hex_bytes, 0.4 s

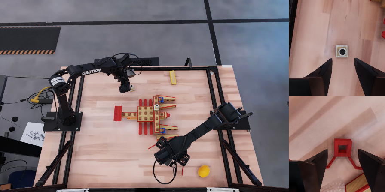R 147 993 113, 1 100 0, -80 1 60, 48. L -101 935 521, 33 94 6, 17 1 -99, 36. Camera 1024, 0 91 42, 100 0 0

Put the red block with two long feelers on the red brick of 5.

8067FC85780080080067380080080080080080089E
